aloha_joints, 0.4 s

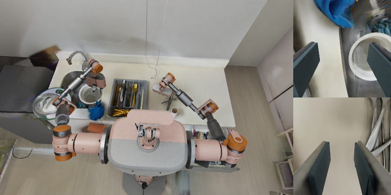R joints 153 -91 -143 -72 31 103 70, 528 -98 91, 34 -6 -94, -33 -94 -6, 24. L joints -134 -64 136 -90 -52 114 144, 496 405 130, -17 6 -98, 14 99 4, 51. Camera -189 10 1293, 49 1 -87, 5 -100 2
[-2.339, -1.120, 2.377, -1.564, -0.911, 1.992, 2.520, 0.65, 2.664, -1.591, -2.490, -1.264, 0.533, 1.805, 1.217, 0.31]

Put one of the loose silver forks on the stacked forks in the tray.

[-2.339, -1.120, 2.377, -1.564, -0.911, 1.992, 2.520, 0.65, 2.573, -1.530, -2.458, -1.270, 0.404, 1.791, 1.212, 0.32]
